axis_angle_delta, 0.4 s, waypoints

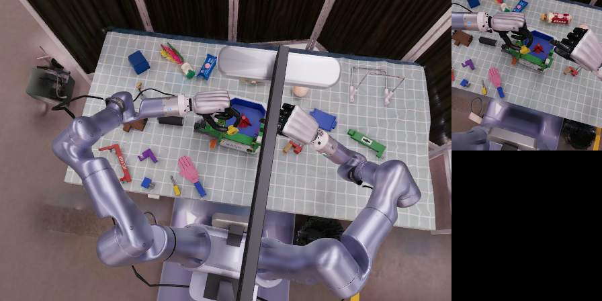R 347 -47 372, -10 89 -46, -9 45 89, 39, tips -30 92 116, -48 123 138, -41 79 80, -55 82 68, -71 77 58. L 344 42 309, -62 -62 -48, 43 -78 46, 15, tips 8 102 115, 30 113 145, 33 77 94, 46 80 80, 63 78 73. Camera 20 15 1177, 28 4 -96, 14 -99 0

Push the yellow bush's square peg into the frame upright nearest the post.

right position: 0.0 0.0 0.0; gripper: 4.6; thumb: 0.0 0.0 -0.1; index: 0.0 -0.1 0.0; middle: 0.0 0.0 0.0
left position: 0.3 -2.1 1.9; rotation: -0.81 0.33 -0.49 5.1; gripper: 0.0; thumb: 0.0 0.0 0.0; index: 0.0 0.0 0.0; little: 0.0 0.0 0.0
